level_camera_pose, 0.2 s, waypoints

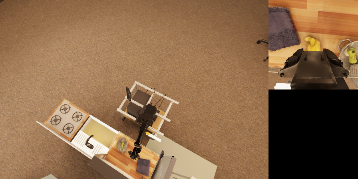R -2 1271 45, -1 100 0, -91 -1 41, 46. Camera 1335, 0 90 44, 100 0 0
R500818261499600500409499541046

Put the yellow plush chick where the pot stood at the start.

R500820261500600500409500542046
